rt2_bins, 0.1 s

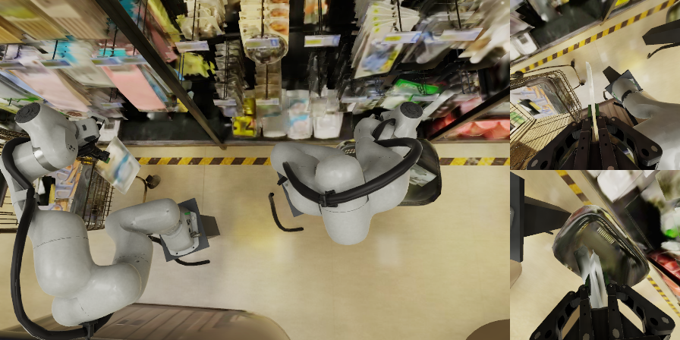R -25 -643 453, -14 2 -99, 54 -84 -9, 31. L 257 385 711, -11 5 -99, -60 -80 3, 9. Camera -191 -152 1687, 22 3 -98, -32 -94 -10

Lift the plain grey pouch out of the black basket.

0 130 127 129 125 129 118 255 130 121 119 130 130 125 255
